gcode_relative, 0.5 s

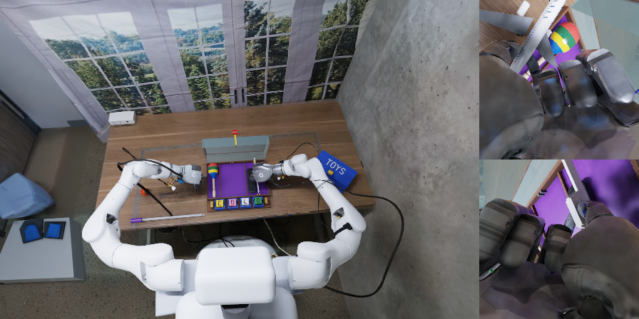R 550 -103 77, 63 15 -76, 14 -99 -8, 7, tips -38 -159 236, -38 -172 237, -15 -141 140, 8 -146 132, 23 -149 128. L 496 220 103, 48 10 -87, 20 -98 0, 13, tips -57 150 228, -58 169 228, -27 144 136, -6 144 133, 13 147 129. Camera -112 -8 1353, 51 0 -86, 0 -100 0

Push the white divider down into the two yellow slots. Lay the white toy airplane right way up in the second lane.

T1 G91 G1 X-1.3 Y-0.4 Z-0.6 A0.0 B0.0 C0.0 S0.0
T2 G91 G1 X-7.3 Y-20.3 Z2.5 A0.3 B-0.2 C-4.9 S0.0
